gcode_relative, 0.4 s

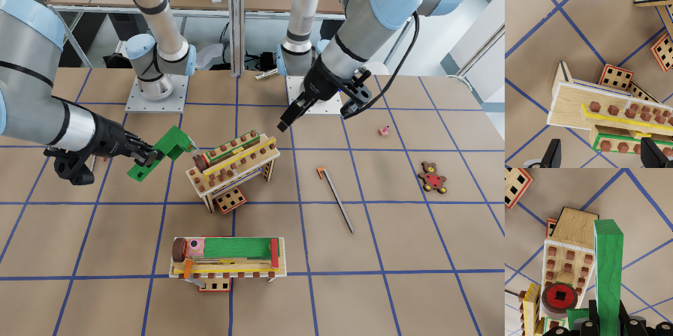R 547 -185 318, -31 42 -86, -69 -72 -10, 17. L 474 142 358, 0 -36 -93, 77 -60 23, 73. Camera 869 24 809, -50 5 -87, 2 100 4

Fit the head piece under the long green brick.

T1 G91 G1 X-15.3 Y11.3 Z3.5 A1.3 B1.6 C-1.9 S0.0
T2 G91 G1 X-7.3 Y-3.0 Z2.1 A-2.6 B-0.3 C-2.3 S72.7
